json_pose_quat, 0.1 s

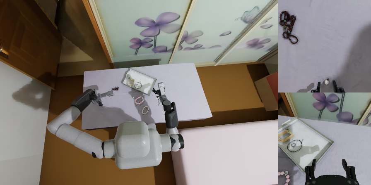R 460 -226 132, 80 9 -60, 13 -99 3, 70. L 397 325 38, 1 0 -100, -97 -26 -1, 33. Camera 44 -22 1285, 32 -2 -95, -9 -100 -1
{"right": {"position": [0.460, -0.226, 0.132], "rotation": [0.017, -0.892, -0.066, -0.447], "gripper": 0.070}, "left": {"position": [0.397, 0.325, 0.038], "rotation": [0.003, -0.794, 0.608, -0.005], "gripper": 0.033}}

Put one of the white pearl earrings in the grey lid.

{"left": {"position": [0.394, 0.328, 0.034], "rotation": [0.001, -0.794, 0.608, -0.004]}}
